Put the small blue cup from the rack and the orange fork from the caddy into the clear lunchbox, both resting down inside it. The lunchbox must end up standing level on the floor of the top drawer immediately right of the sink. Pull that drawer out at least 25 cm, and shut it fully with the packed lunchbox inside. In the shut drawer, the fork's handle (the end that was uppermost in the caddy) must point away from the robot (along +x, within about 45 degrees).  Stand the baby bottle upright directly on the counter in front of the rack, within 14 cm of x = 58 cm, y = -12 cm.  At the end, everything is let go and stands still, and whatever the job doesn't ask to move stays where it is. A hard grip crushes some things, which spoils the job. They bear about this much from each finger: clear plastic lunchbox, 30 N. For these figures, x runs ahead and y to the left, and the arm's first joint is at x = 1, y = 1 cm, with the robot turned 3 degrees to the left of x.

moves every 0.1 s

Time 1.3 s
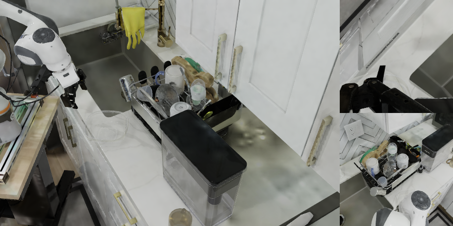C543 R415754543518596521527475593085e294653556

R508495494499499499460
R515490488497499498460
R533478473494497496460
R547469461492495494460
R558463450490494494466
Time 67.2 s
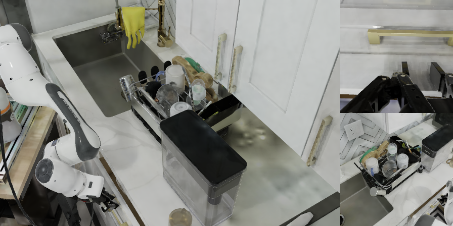C543 R454799456549584526450502587031e365674515

R522504512505498498500
R521504511504498499500
R521504511504499500500
R523504513504499500500
R524505514504500500500
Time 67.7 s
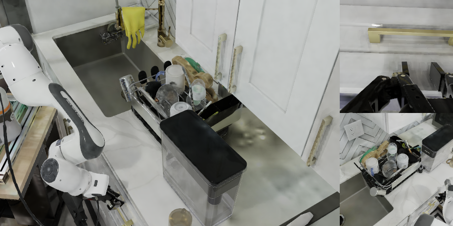C543 R458799458550583527449503586031e366675515

R525505514504500500500
R525505514503500501500
R521505512503500501500
R517505510
R515505508
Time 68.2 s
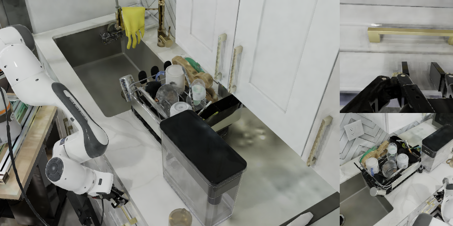C543 R461799460550582528449502586031e366675516

R515505508
R515505508
R515505508
R515505508
R515505508
R507498505
R499491502
R482473497
R465456493503501501500
R460437502503505501540
R460425514504508501540
R468418530504511502540
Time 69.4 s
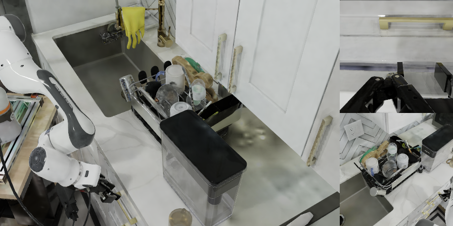C543 R455780456554580524454504589047e358666521

R475416542504513502537
R479417547504513502528
R480420547504514503520
R484423546503515503511
R487426545502515502500
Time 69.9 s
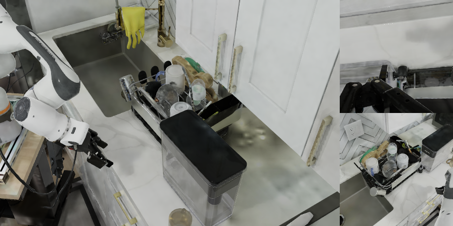C543 R453750467559578519468502595080e343653539

R498433549502515502500
R507438553502515502500
R520449558501514502500
R530457560501512501500
R539467561501511501500
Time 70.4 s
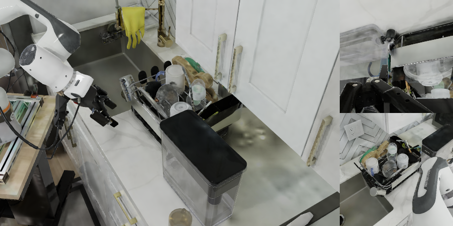C543 R459723487563577509484501599080e329648555

R544474560501510501500
R549480557501509501500
R554482555501508501500
R561489551501507500500
R569497547500506500500
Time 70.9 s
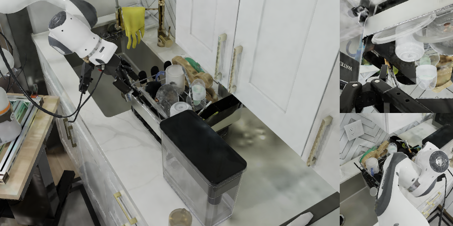C543 R478713514565576502494502600080e331648559

R576512540500504499500
R582523536500503499500
R583530530500502498500
R583532528500501498500
R574529523
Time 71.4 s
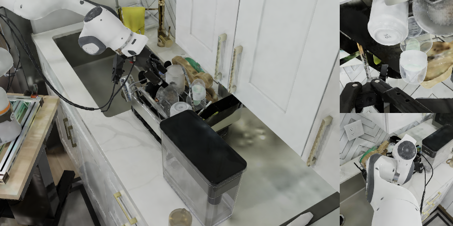C543 R503719529568574499495505600080e347652553

R565525520500501499500
R551519513
R539514508
R526510502
R517507498
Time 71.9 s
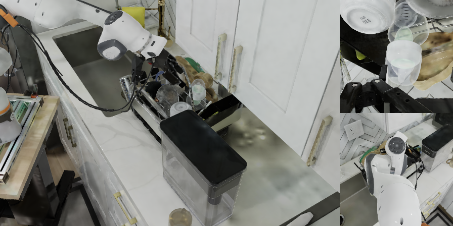C543 R516723536569573500495505600080e359657549

R512507496
R509507496
R506508498
R504507499
R501504500
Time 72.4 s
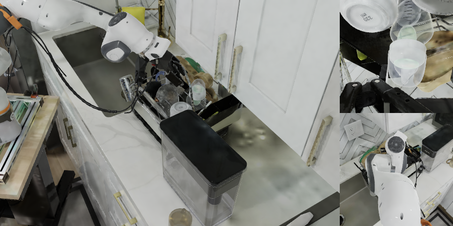C543 R519725535569573498497506600080e362659548

hold
R498500500
R497499500
R497500500
R497500500
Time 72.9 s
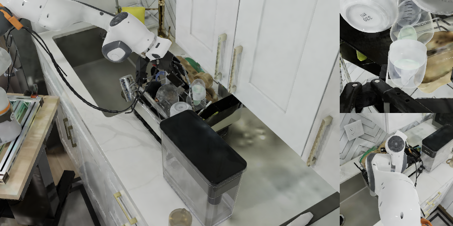C543 R519725535568573498496505600080e362659548

R497500500
R497499500
R498499500
R498499500
R498499500
R498499500
R498499500
R498500500
R498500500
R498501500
R498501500
R498501500
R498501500
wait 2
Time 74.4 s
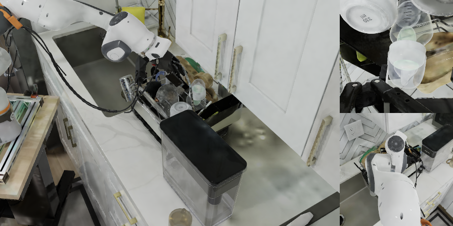C543 R519725535568573498496505600080e362659548

hold
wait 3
R506505497499499498500
R511510495497497497500
R519517492495495496500
R526522490494494494500
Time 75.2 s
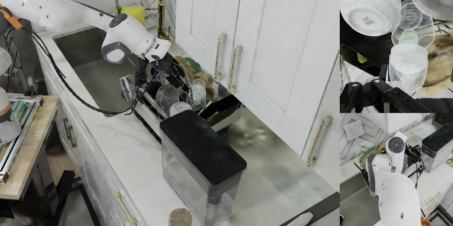C543 R519727534568573498495508600080e363659548

R529524491495494495500
R530522493496495495500
R530518495497496496500
R530514497498497496500
R529511498498498496500
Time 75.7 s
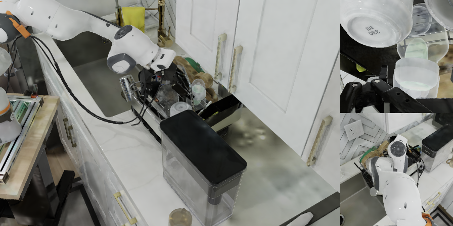C543 R523734532569572498491511599080e368663546

R528510499499498496500
R524507501499498496500
R520504501499499496500
R518502502499498497460
R516500502498499497460
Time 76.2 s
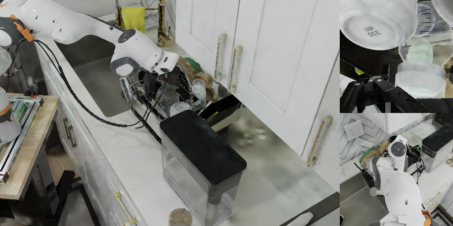C543 R527737531570571498491511599072e371666544

R515500502498499497460
R514501502499499497460
R513502501500499497460
R510502500500499498460
R506502500500499499460
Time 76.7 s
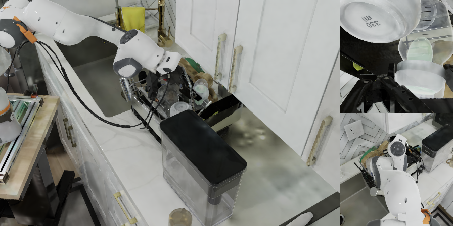C543 R530736531572570498491512599063e373667544

R503502501
R500502501
R498502501
R497502501
R497502501
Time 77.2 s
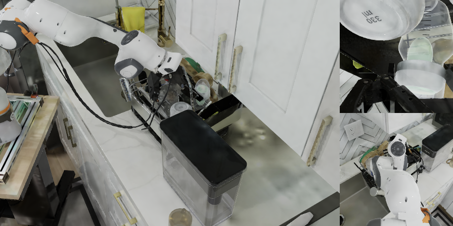C543 R531736531572569498490513599063e374668544

R497502501
R497502501
R497502501
R497502501
R497502501
R497502501
R497502501
R494496502499503498490
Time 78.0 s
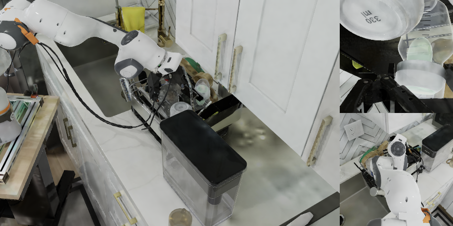C543 R531736531572569499490512599063e374668544

R491489503499505496490
R487482505498507493490
R484475506497509491490
R481468506496511489490
R480461506497511488490
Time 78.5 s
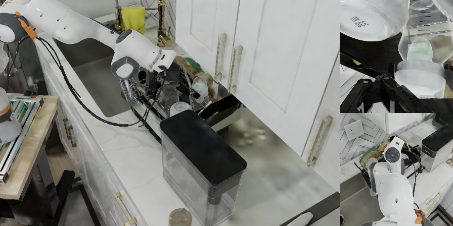C543 R529735533577563491498516599063e372666550

R479456505497511488490
R478454505498511487490
R479456505498510488490
R484463505500507490490
R485463507500507489490
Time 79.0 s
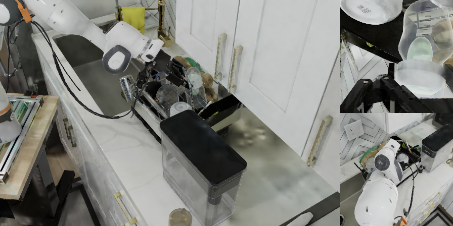C543 R523726535582554479512520597063e367662564

R487460510500506494490
R488455514500507497490
R489452522502504504490
R488453525504503511490
R479452521507497512490
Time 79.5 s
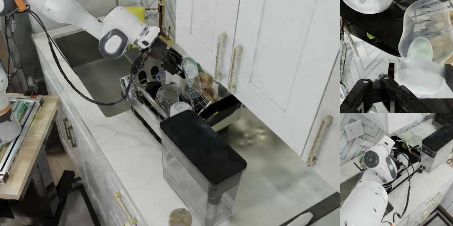C543 R519718541577558475517520597063e360658570

R469449515508491510490
R457452504508489507490
R447456495507490504490
R435462484506493502490
R426467477504495500490
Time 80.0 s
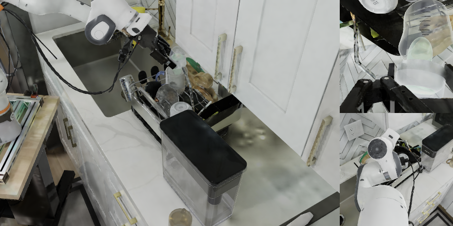C543 R508707540573566483508517598063e347652558

R420470470504498500490
R418471467504500499490
R419475461505502500490
R420479456505504501490
R423487448505506503490
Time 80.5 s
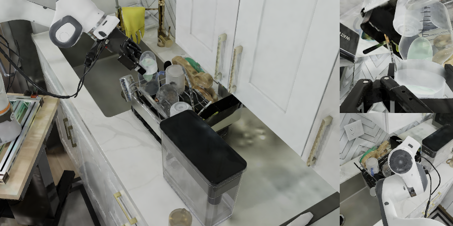C543 R480702522571569483510515598063e319650540

R426493444504507504490
R438513446503507504490
R450532451502506502490
R473555465501504500490
R492569476500502497490
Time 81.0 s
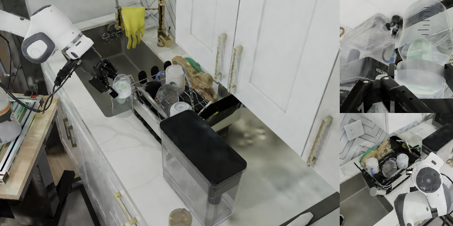C543 R460714504565573480517512598063e306653536

R507572484499500495490
R514570486498501495490
R515560486498502495490
R515551486498502496490
R513541487498502496490
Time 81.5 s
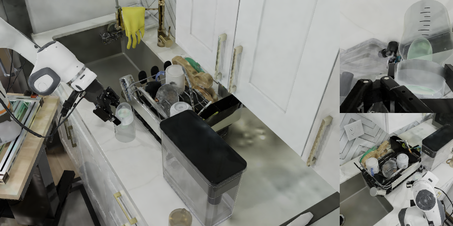C543 R461742502566572480515513598063e322650540

R512534489499502496490
R511522492500502496490
R511513494500502496490
R511504495500502496490
R510500495500501496490
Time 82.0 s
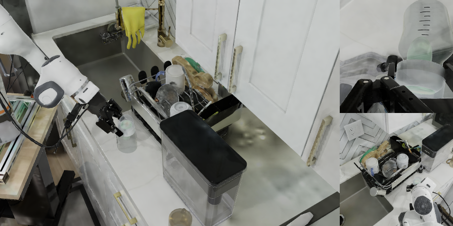C543 R462753501567571479517513598063e334650544

R507500494
R505500494
R504500495
R504500495
R503500495
